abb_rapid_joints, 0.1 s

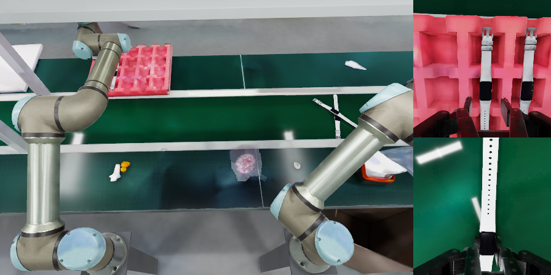R joints 39 -41 72 -134 -83 -30, 639 -900 20, 24 -8 -97, 33 94 0, 23. L joints 89 -29 36 -105 -90 -2, 900 486 95, 14 1 -99, -2 100 0, 45. Camera -99 -4 1026, 51 0 -86, -2 -100 -1
T_ROB_R: MoveAbsJ [39.0,-41.1,72.4,-134.4,-82.9,-30.4], vmax, fine, tool0;
T_ROB_R: g_MoveTo 22.6;
T_ROB_L: MoveAbsJ [88.7,-29.5,36.0,-105.2,-90.0,-1.6], vmax, fine, tool0;
T_ROB_L: g_MoveTo 45.4;

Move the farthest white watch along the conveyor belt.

T_ROB_R: MoveAbsJ [39.0,-41.5,72.3,-134.0,-82.9,-30.4], vmax, fine, tool0;
T_ROB_R: g_MoveTo 0.1;
T_ROB_L: g_MoveTo 45.3;
